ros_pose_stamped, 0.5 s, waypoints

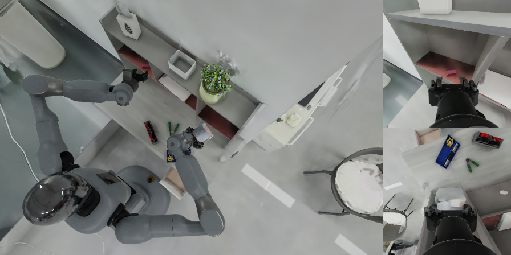R 529 -177 326, 46 -6 -89, 29 95 8, 86. L 623 304 394, 67 36 -65, 47 -88 0, 61. Camera 288 -314 1611, 20 15 -97, 62 -79 0
right_pose: {position: {x: 0.5293, y: -0.1772, z: 0.3258}, orientation: {x: 0.153, y: 0.959, z: 0.005, w: 0.238}}
right_gripper: {position: 0.0860}
left_pose: {position: {x: 0.6231, y: 0.3045, z: 0.3943}, orientation: {x: -0.881, y: -0.219, z: -0.407, w: 0.101}}
left_gripper: {position: 0.0606}

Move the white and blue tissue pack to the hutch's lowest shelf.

right_pose: {position: {x: 0.6367, y: -0.1999, z: 0.3386}, orientation: {x: 0.126, y: 0.950, z: -0.037, w: 0.283}}
right_gripper: {position: 0.0453}
left_pose: {position: {x: 0.6237, y: 0.3044, z: 0.3953}, orientation: {x: -0.881, y: -0.220, z: -0.407, w: 0.101}}
left_gripper: {position: 0.0595}
